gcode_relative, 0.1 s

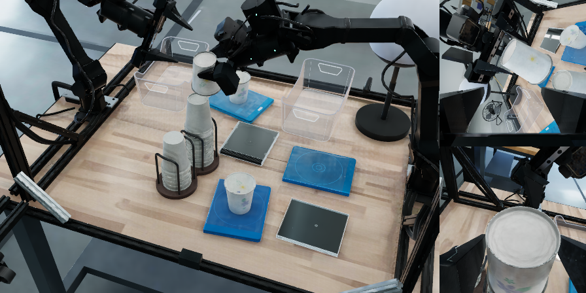R -92 65 318, -3 88 -47, 98 12 17, 61. L -58 141 339, -1 -94 -35, -35 33 -88, 79. Camera -977 -293 917, 70 26 -66, 34 -94 0

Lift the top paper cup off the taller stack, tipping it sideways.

T1 G91 G1 X-1.3 Y-1.2 Z1.9 A-0.2 B-7.2 C3.5 S58.4
T2 G91 G1 X0.0 Y0.0 Z0.0 A0.0 B0.0 C0.0 S79.8
